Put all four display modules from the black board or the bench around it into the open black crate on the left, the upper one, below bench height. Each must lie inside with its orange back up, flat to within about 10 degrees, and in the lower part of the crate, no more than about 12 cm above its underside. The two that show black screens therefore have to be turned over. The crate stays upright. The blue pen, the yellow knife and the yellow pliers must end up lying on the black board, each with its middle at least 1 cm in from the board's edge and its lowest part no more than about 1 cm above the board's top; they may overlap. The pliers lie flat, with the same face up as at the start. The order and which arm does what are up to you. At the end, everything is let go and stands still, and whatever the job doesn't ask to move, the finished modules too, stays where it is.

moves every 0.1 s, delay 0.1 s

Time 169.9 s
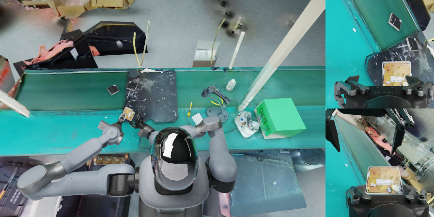C560 R435779397434525571546439564080e571739351 L424771383496575566549444566102e365693270

L516493522503500495500
L504499507
L498501501
hold
hold
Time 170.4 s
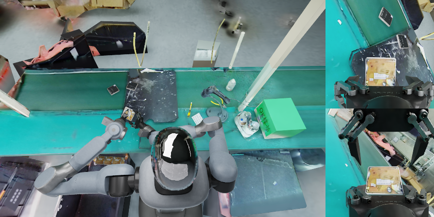C560 R435779397434525571546439564080e571739351 L430770390500572569546438564102e368714273

hold
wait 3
L500509508
L500518516
L499524516499500500500
L498521515
